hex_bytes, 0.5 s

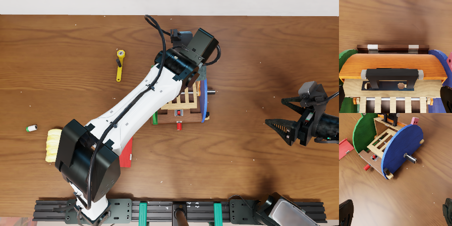R 280 554 189, -69 53 50, 67 21 71, 83. L 32 613 357, -2 82 57, 100 0 4, 91. Camera 786, 0 95 32, 100 0 0

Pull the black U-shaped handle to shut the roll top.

8008008008008008001618077F883A800800800009
